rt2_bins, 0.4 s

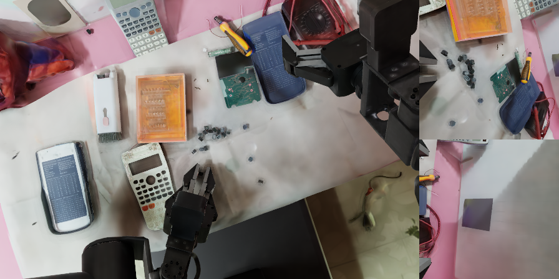R 364 -234 224, 82 10 -56, 14 -99 3, 107. L 202 -7 24, 64 -42 -64, -54 -84 1, 14. Camera 219 -35 765, 6 -1 -100, -31 -95 -1

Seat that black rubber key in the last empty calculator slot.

0 128 128 128 128 128 128 0 128 128 138 150 135 96 221
